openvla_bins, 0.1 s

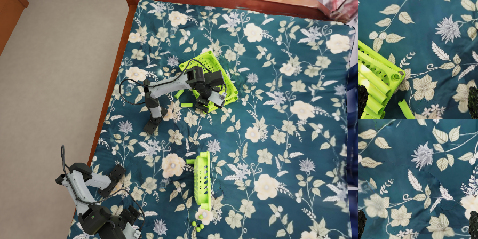R -201 465 857, 36 47 80, -52 82 -25, 94. L 164 -78 1016, 37 49 79, -53 81 -25, 94. Camera 1265, 0 -29 -96

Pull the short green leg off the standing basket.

131 125 132 127 129 126 255 127 131 129 129 125 126 255
